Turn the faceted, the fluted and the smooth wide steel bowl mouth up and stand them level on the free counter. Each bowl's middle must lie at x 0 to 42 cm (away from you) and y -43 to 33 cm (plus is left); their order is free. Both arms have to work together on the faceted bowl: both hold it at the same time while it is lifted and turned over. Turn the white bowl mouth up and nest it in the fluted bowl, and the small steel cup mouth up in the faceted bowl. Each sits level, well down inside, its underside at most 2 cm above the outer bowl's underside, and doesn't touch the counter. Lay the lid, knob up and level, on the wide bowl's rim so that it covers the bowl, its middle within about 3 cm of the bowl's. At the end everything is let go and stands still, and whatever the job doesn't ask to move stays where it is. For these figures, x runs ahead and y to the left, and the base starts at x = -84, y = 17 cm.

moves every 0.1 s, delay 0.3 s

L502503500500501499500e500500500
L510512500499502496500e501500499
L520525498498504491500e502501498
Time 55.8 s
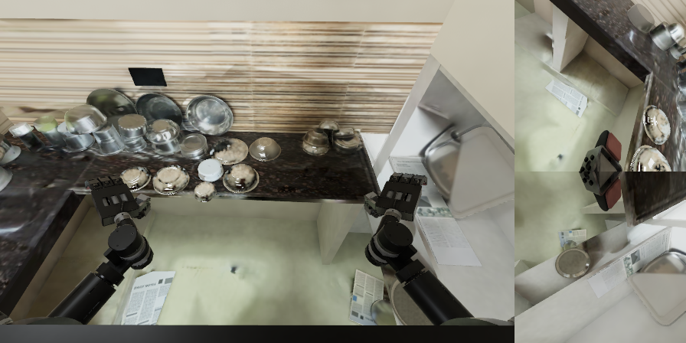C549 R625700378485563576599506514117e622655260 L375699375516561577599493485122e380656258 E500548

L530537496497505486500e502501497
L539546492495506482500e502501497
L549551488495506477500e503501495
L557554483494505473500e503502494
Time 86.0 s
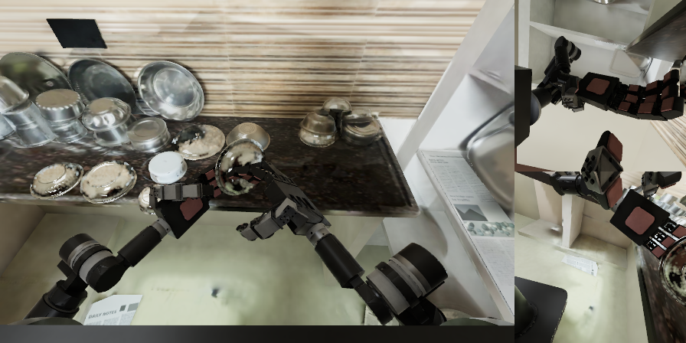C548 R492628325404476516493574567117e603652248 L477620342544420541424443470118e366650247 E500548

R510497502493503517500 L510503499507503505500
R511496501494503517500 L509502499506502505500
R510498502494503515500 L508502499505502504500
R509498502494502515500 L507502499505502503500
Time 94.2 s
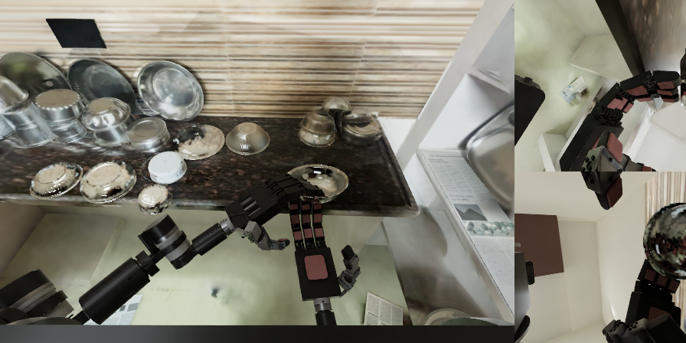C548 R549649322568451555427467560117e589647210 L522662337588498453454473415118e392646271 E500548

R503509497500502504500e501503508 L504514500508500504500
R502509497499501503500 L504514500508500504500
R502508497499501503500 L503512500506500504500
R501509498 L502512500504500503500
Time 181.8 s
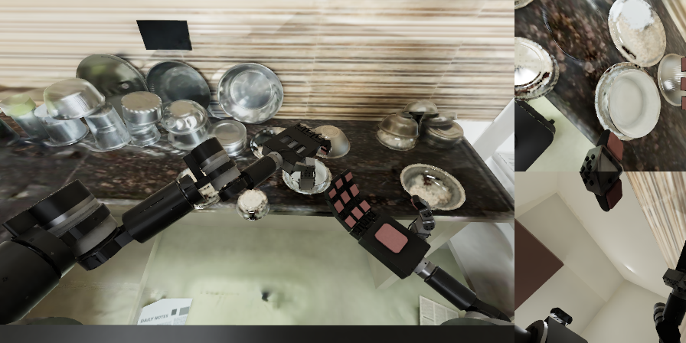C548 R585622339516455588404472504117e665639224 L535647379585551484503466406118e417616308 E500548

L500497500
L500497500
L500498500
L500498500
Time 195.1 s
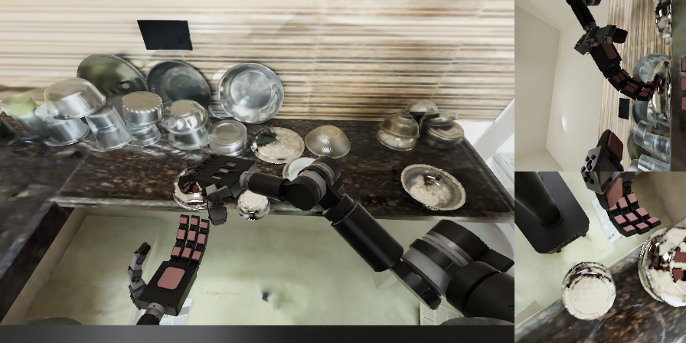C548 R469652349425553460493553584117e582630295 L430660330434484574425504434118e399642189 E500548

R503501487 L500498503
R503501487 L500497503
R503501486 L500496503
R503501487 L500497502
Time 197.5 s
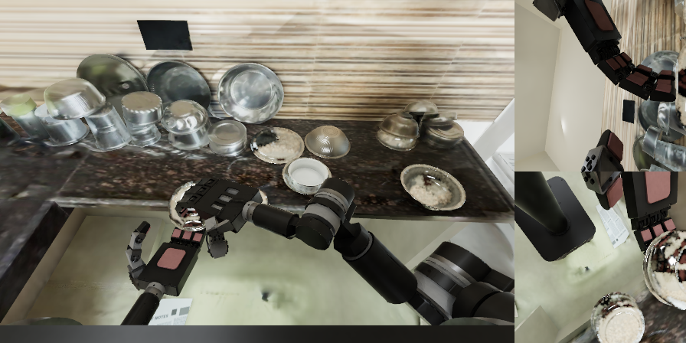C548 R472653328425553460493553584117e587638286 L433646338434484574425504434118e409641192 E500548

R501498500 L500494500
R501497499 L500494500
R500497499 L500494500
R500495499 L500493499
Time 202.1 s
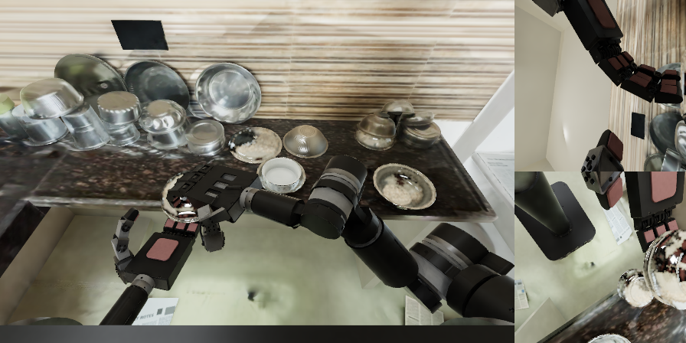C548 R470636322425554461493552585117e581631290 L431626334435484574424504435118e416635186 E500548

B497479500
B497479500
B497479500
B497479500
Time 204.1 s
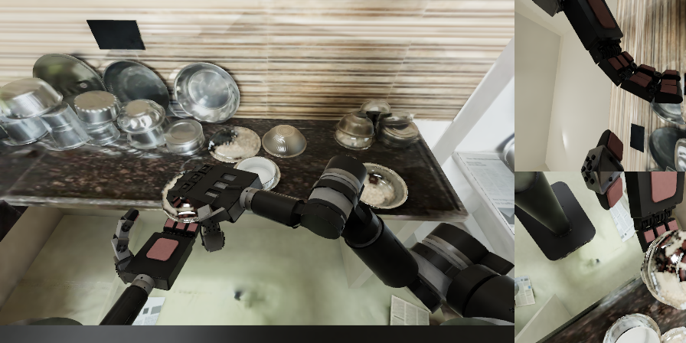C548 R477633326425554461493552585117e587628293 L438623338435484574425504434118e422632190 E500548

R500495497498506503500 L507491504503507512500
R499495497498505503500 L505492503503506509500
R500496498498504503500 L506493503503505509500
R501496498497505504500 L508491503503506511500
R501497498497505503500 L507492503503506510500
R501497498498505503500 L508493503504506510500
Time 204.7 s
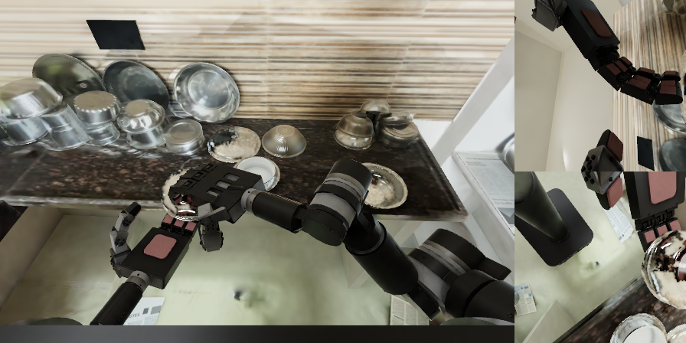C548 R471633323420550466498554584117e580631288 L435622337444473579419495441118e409638191 E500548

R502496498499506504500 L510492503504507511500
R502497498499505504500e505503500 L509493502504506509500
R502497498498505504500e507501503 L509493502505505509500e489507511
R504497499499505504500 L511494502505506510500e489507512
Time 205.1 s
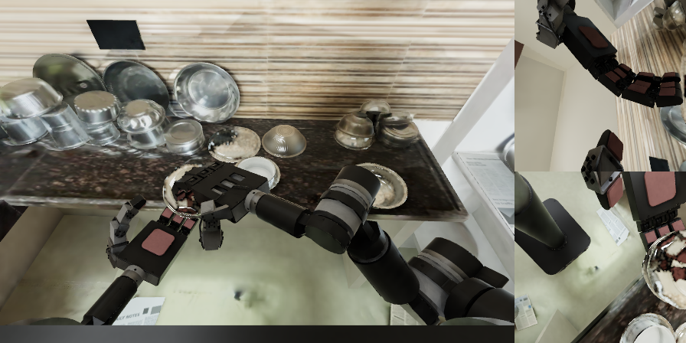C548 R471631322415544471501557582117e579633285 L439619338458461582416485449118e402643196 E500548

R504498499499505504500 L510494502504506509500
R504499499499505504500 L511495502505506509500
R504498499499505504500 L512495501505506509500
R504498499498505504500e506504497 L512495501505505509500
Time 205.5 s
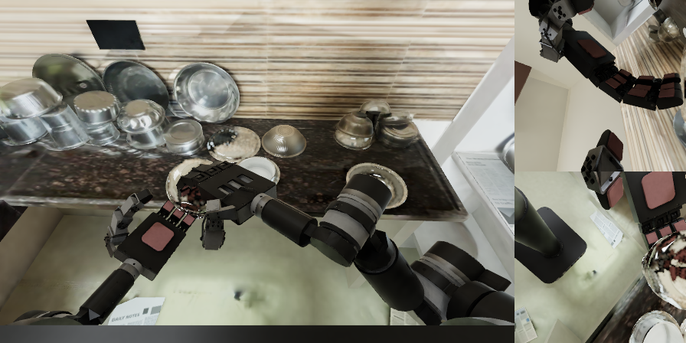C548 R472631320410538476503559581117e580637282 L443618337471450582414475455118e396648199 E500548

R505498498499504505500e508505498 L512495501506505509500
R506499499500504505500 L512496500506505509500
R505500499499505505500 L513497500506505509500e491504514
R503500499499503503500 L507498501503503505500e498502507
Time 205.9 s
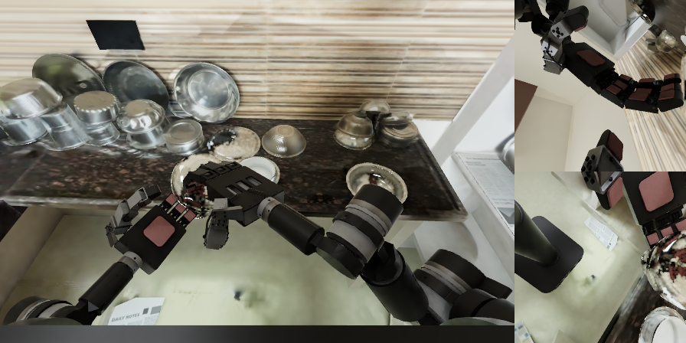C548 R473630319407531483505561579117e581640278 L448616337486440579415467459118e390651206 E500548

R504500500499503503500e506503499 L507498501503503504500
R505499500499504505500e508505497 L511498500505505507500
R506499500499504505500 L513498499506505508500
R504500499499503503500 L508499500504503505500e498502507
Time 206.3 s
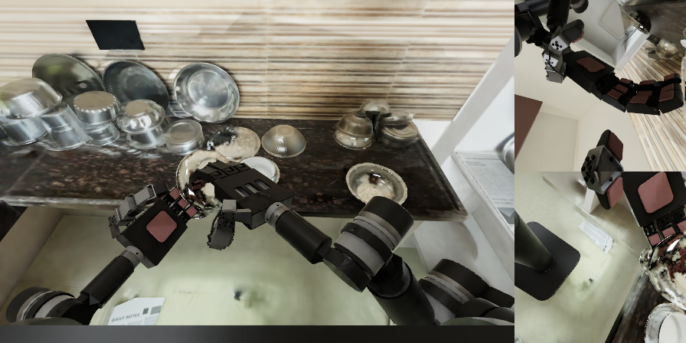C548 R475629319404525488506562579117e583643274 L452615337497434575416460462118e386653211 E500548

R504500499499503504500 L508499500504503505500
R506499500498504506500 L512499499505504506500
R507499500498504506500 L514499499506504508500
R505500500499503504500 L508499500505503505500
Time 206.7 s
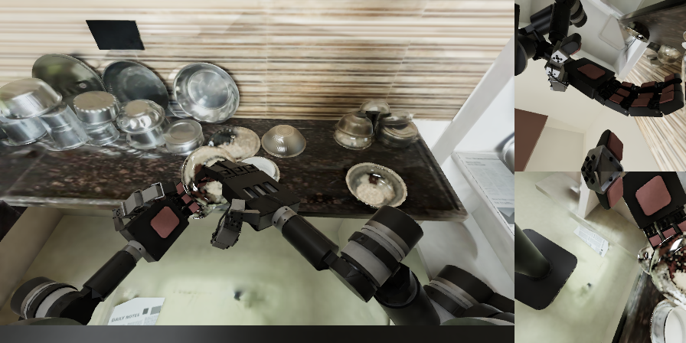C548 R477628319402518493506563578117e586645271 L457614337509429570418455464118e382654216 E500548

R505500500498503505500 L508500500505503504500
R506499500497504508500 L512501499506503507500
R508499500497505508500 L514501499506504507500
R506500499498503505500 L509500499504503504500
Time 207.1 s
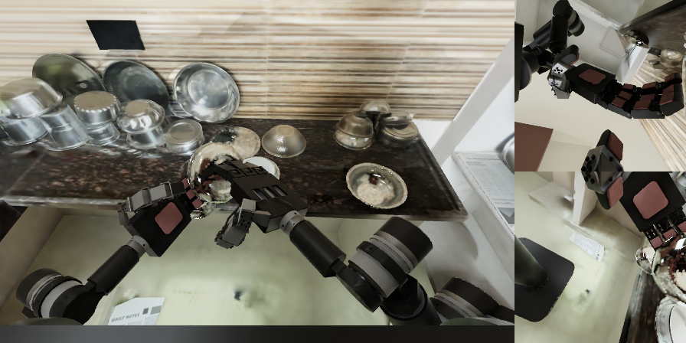C548 R479628319400510498505565576117e588648266 L461614337519425563421450465118e379655221 E500548

R505499499498503507500 L509500499505503505500
R507498501497504510500 L512501499506503507500
R509499500496504511500 L513502499506503507500e498501511
R509497500495504513500 L513502498507504506500
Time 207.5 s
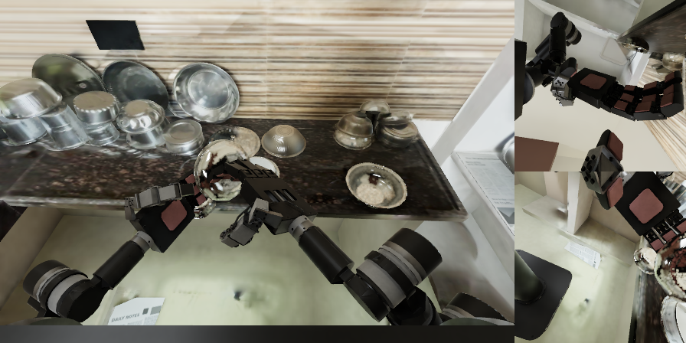C548 R482627319400499503501568573117e591651259 L466614336529422556424446464118e376655227 E500548

R510497501494504514500 L513503498507504506500
R507499501495503509500 L509502499504502504500
R506499501496503509500 L507502500504502503500
R507496501495503513500 L509502499505503504500
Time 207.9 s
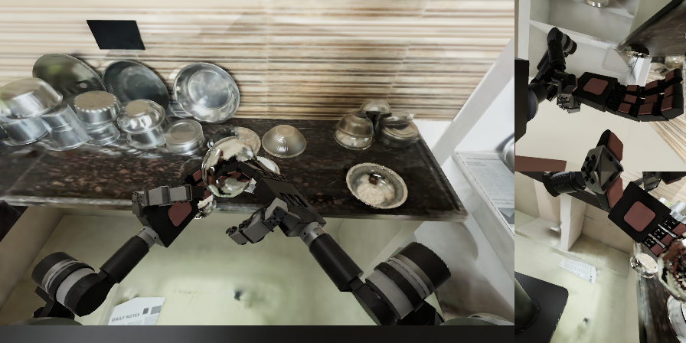C548 R485625320403480510492572569117e594654249 L472615335540420546428442462118e374655232 E500548

R509497501493503516500 L510503499505502505500
R510496501493503517500e502501465 L510503499505502505500e500500508
R510497501493503515500e500500466 L509503499504502504500
R510497501493502515500 L507503499504502503500
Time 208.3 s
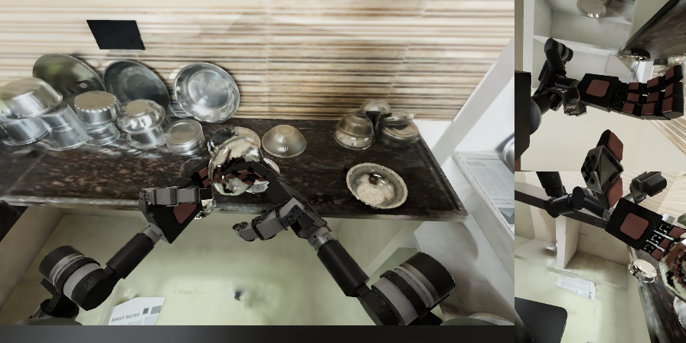C548 R488623320408463516481574564117e597655240 L476616335547420538430440461118e372655237 E500548

R510497502493502516500 L507503499504502503500
R510498502493502516500 L507503499504502504500
R509499502494502514500 L506503499503501503500
R508499502495501512500 L505503499503501502500
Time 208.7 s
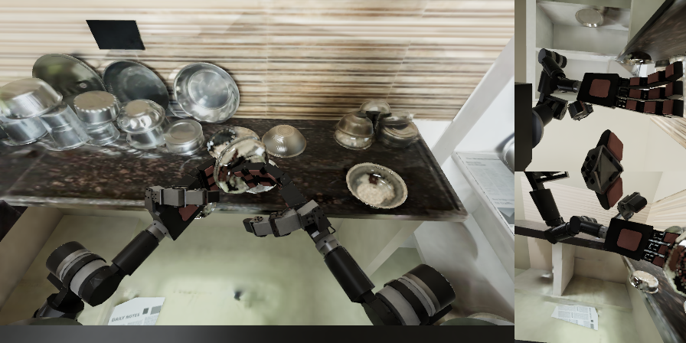C548 R492620321421444524465574558117e598656228 L479617334552421531432439459118e371655240 E500548

R508499502495501512500 L505502499503501502500
R508499502495501512500e494496481 L505502500503501502500
R508500501494501512500e494496482 L505503500502501502500
R509499502494501513500 L505503499502501502500
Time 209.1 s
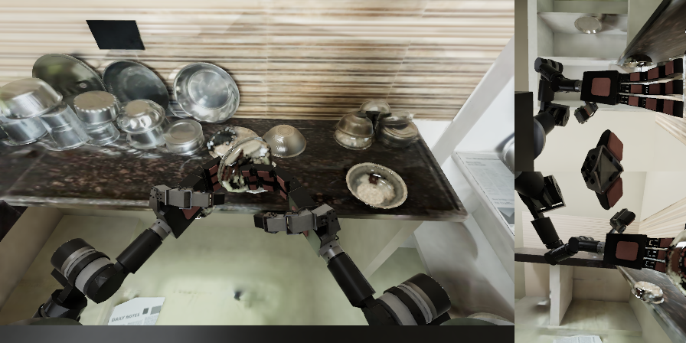C548 R496619322435430531451569552117e597655220 L482618334556422526434438457118e370655243 E500548

R509500502495501512500 L505503499503501502500
R509500502495501512500 L505503500503501502500
R510500502494502515500 L506503500503502503500
R512501502494502517500 L507504499504502504500
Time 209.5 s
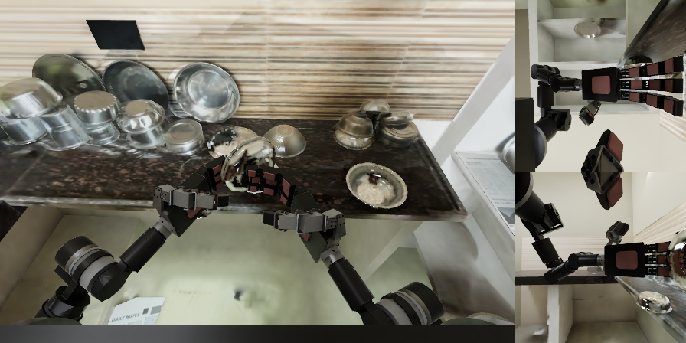C548 R500618322450422538439563548117e596653213 L484619334559422522436438455118e370655245 E500548

R507502501496501509500 L504503499502501502500
R507502501497500508500 L503503499502500501500
R510500502496501513500 L505503500503501502500
R507502502496501510500 L504503500
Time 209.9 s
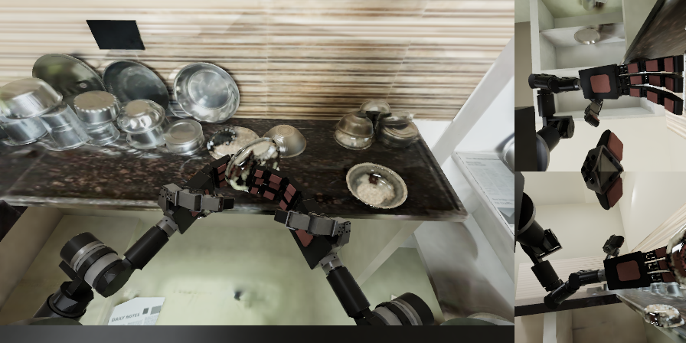C548 R504617323468416545427552545117e594652208 L487620333563424516437438453118e370654248 E500548

R506502501497500509500 L504503500502501502500
R508502501497500509500 L505504499503501502500
R508502501497501509500 L505504499503501502500
R507502501497501508500 L504503499502501502500
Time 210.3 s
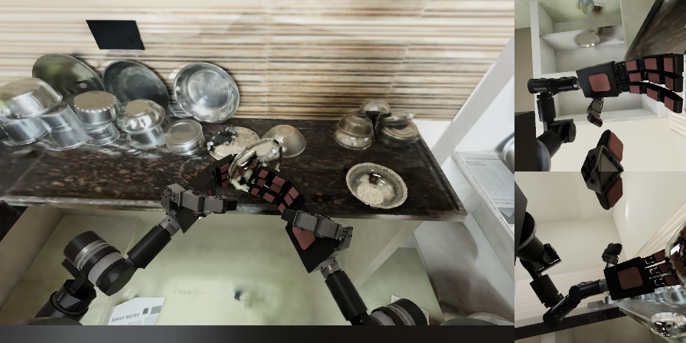C548 R508618324481415549420542543117e594651207 L488621333565425513438438452118e370654249 E500548

R506502501497500507500 L504503500502500502500
R505502500498500507500 L503503500502500502500
R505502500499501506500 L503503499502501501500
R504502500498501505500 L503503500
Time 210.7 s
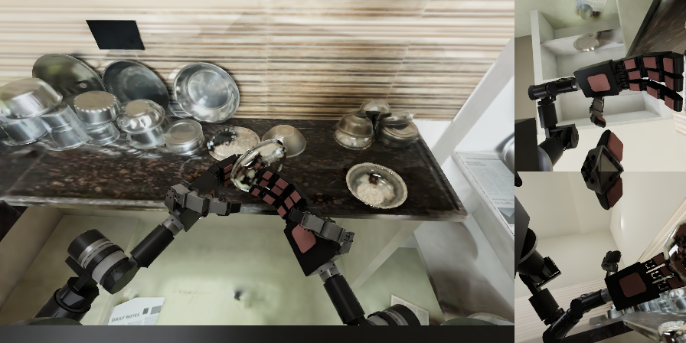C548 R511618324493416553416534542117e593650205 L490622333568427509440438450118e369654251 E500548

R504501501498500504500 L502503500501500501500
R504501501499500504500 L502502500501500502500
R503501500499500504500 L502502500501501501500
R502501500499500503500 L502502500502501501500
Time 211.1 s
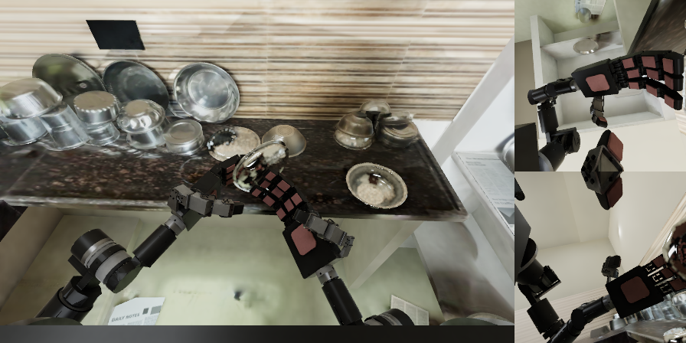C548 R513619324501417555413527542117e593650205 L492623333569428506440438449118e370654252 E500548

R502501500500500502500 L502502500
R502501500500500502500 L502502499
R502501500499500502500 L502502499501500501500
R502501500499501502500 L501502500
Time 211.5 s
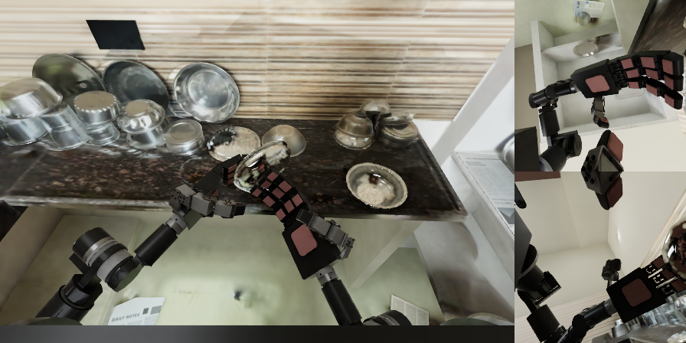C548 R515620325505418556412523542117e593650205 L492624333570429504441439448118e370653253 E500548

R502501500500501503500 L501502500
R502501500 L502502500
R502501500499500502500 L502502500501500501500
R502501500 L501502500
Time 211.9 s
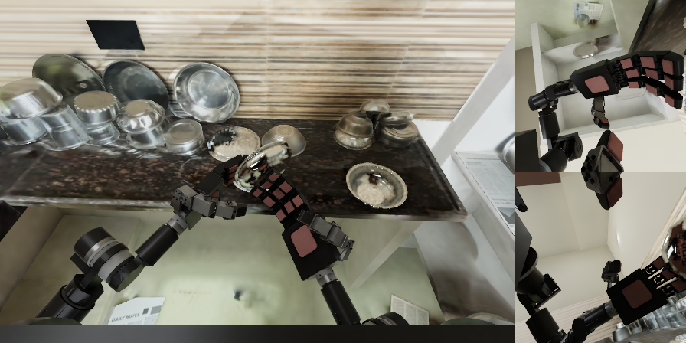C548 R515620325508418557412521542117e593650204 L493624332571430503441439447118e370653253 E500548

R502501500499500502500 L501501500
R502501500499500503500 L501502500501501501500
R502501500 L502502500
R501500500500500502500
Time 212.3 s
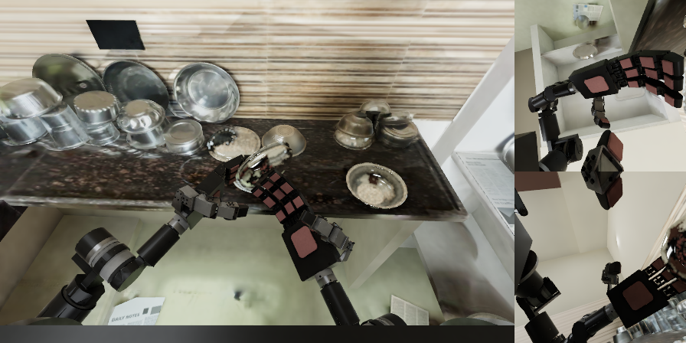C548 R516620325511419558411519542117e593650204 L494625332572430502442439446118e370653254 E500548

hold
hold
hold
hold
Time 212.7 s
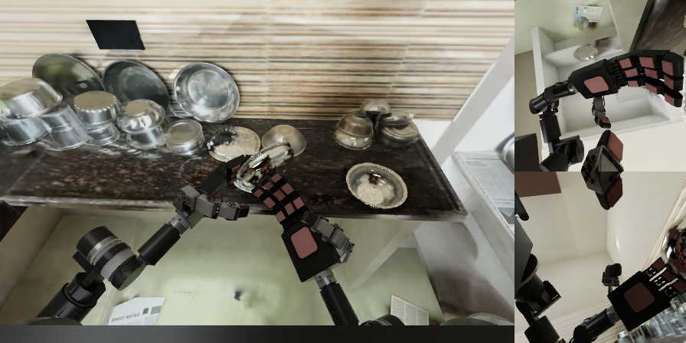C548 R517621325513420558411516542117e593650204 L494625332572431501442439446118e370653255 E500548

R505503500499501505500 L504504499503500502500
R511505500498501509500 L508508499506501504500
R512506500497501510500 L509509499506502504500
R508505500498501508500 L507507499504501503500
R508506499499501507500 L507507500504501503500
R510507499499501508500 L509509499506502504500
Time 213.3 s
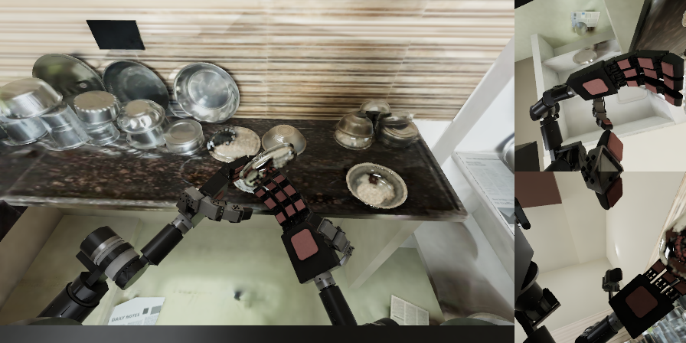C548 R520622325521423560410509543117e593650204 L496627332575434496444440443118e371653256 E500548

R511508499499501508500 L510510499507502505500
R511508499498501508500 L510510499506501504500
R508506499499501506500 L507508500504501503500
R507506499499501505500 L507509500505501503500
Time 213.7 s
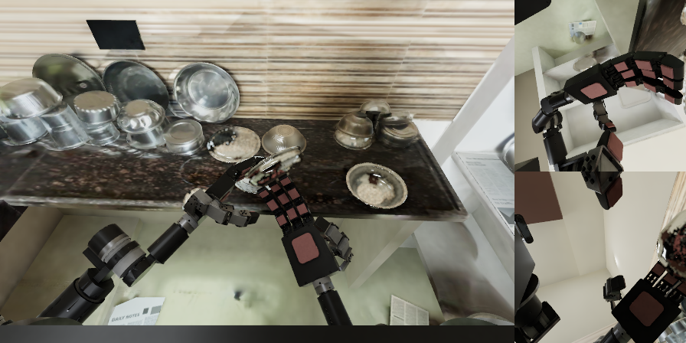C548 R525625324532427561410498544117e593650204 L500630332578439489446442439118e372653258 E500548

R508507499499502505500 L508511499507501504500
R509508499500502506500 L509511499506501504500
R510508499499501506500 L509511500506501504500
R507506499499501504500 L507509500505501504500
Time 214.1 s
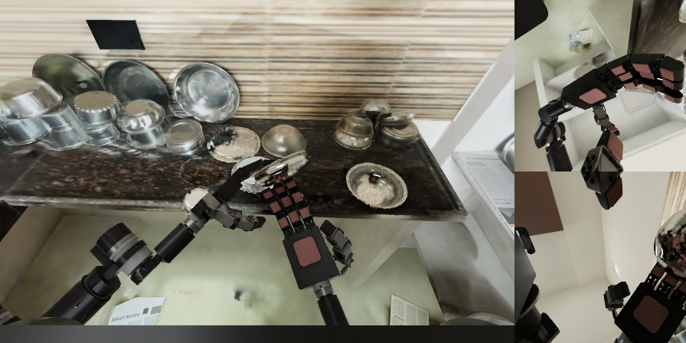C548 R529628324539432562412491546117e593650204 L503634331581444482448445435118e373652260 E500548

R506506499500501504500 L507509499505501504500
R508507499500501504500 L508511500506501504500
R508508498500502504500 L508512500506501504500
R508508498500502504500 L508512499506501504500
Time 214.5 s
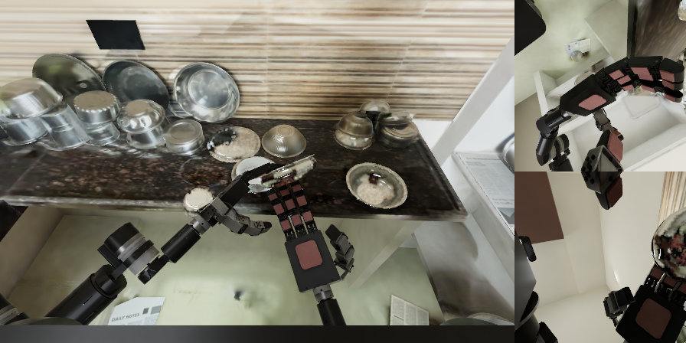C548 R532631323546436561414484548117e593650204 L507638331584451476450448431118e376652262 E500548

R506506499499501504500 L506510500505501503500
R506506499499501503500 L506510500505501503500
R507508498500501503500 L507512500506501504500
R507508498500501504500 L508513500507501504500
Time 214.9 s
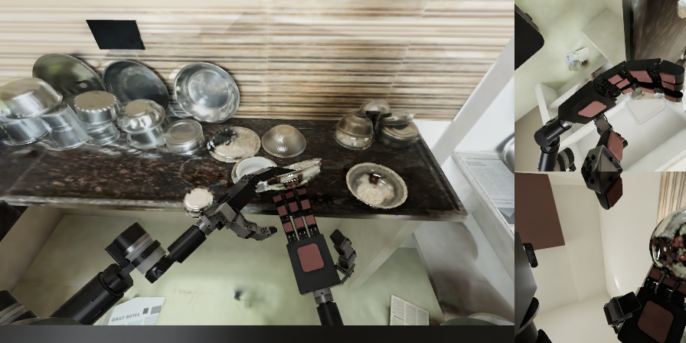C548 R536634323551439561416479550117e593650205 L510643331586458471452452427118e378652263 E500548

R507508498500502504500 L508513500507500504500
R506507499 L506510500505500503500
R505507499500501502500 L505510500505501503500
R506508498499501503500 L506512500506501504500
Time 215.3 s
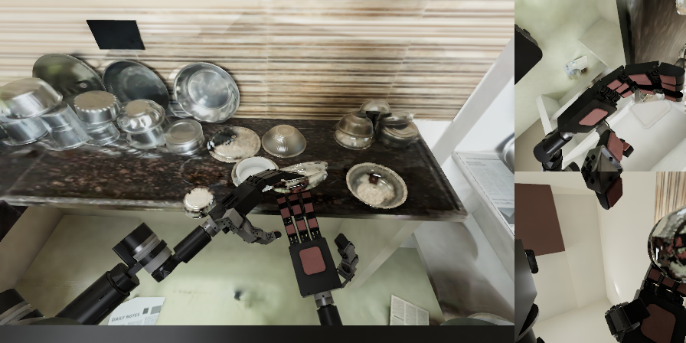C548 R539638322556442560418475552117e593650205 L513647331588467466453457423118e381652263 E500548

R506508498499502503500 L507513501506500504500
R506508498500502503500 L507513501506500504500
R505507499500501503500e502502505 L505511500505501503500
R505507499500501503500 L504511500505501503500
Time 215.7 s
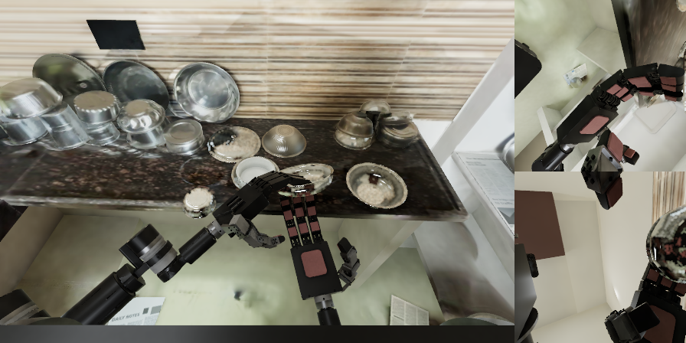C548 R542641321559445559420472554117e592651206 L516652331589475462455461420118e384653263 E500548

R505508498500501503500 L505513501506500504500
R505509498499501503500 L506514501506500504500
R506509498499502503500 L506514501506501503500
R504507499 L504511500505501503500
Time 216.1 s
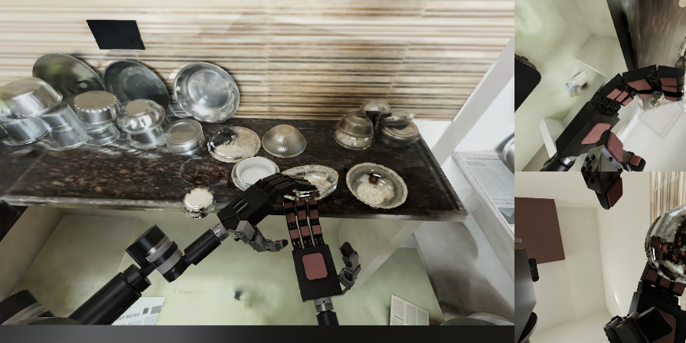C548 R544644320563448558423468555117e592651207 L518657331590483459456467417118e388653262 E500548

R503507499500501502500 L504511501505500503500
R505508498500501503500 L504513501506500504500
R505509498499501503500 L504514501506500504500
R504509498499502503500 L504515501507500504500
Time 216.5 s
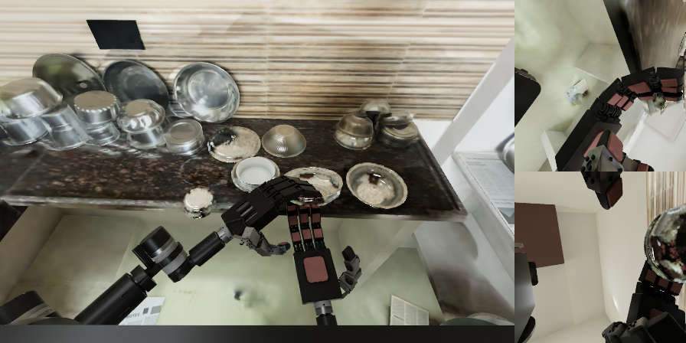C549 R546648320566451557425466557117e591651208 L520662332590492458457472414118e391653262 E500548

R503507499 L503511501505500503500
R503507499500501503500e501503507 L503511501505501503500
R503509498500501504500e501503508 L503514502506501504500
R502510498499501503500 L503514502506500504500
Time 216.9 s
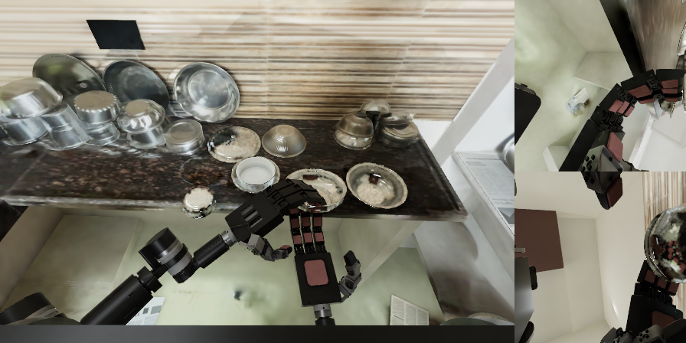C548 R549650320570455556428463559117e590649210 L523665334590501456458479412118e395651264 E500548

R503510498499502503500 L503514502507500504500
R502507499 L502511501505500503500
R501507500 L501511501503500502500
R502510499499500502500 L501513501503500502500
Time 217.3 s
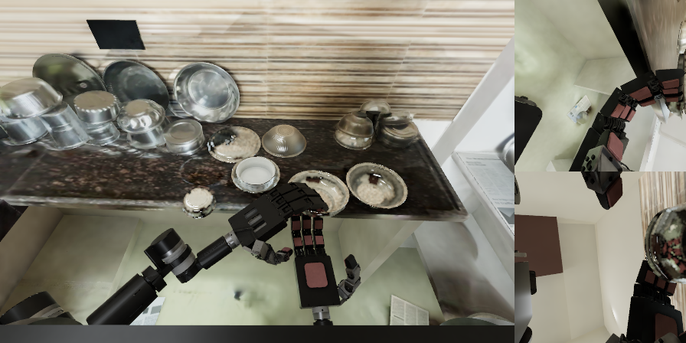C548 R550654320573459555432460561117e589650212 L524670335589511456458486410118e398650264 E500548

R501511499 L501515501503500502500
R501511499499501502500e500503512 L501515501503500502500
R501512500e500504513 L501515501502500502500
R500507500 L500511501
